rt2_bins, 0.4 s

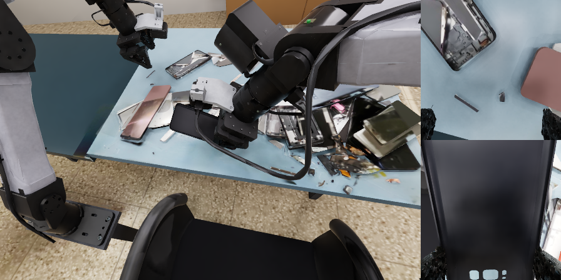R 230 84 103, 0 53 -85, 100 3 1, 68. L 465 345 105, 12 -17 -98, -97 -22 -9, 82. Camera 1 17 452, 49 21 -85, 21 -97 -12

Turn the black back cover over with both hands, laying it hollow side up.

0 128 129 118 103 127 127 100 132 141 113 136 130 126 33
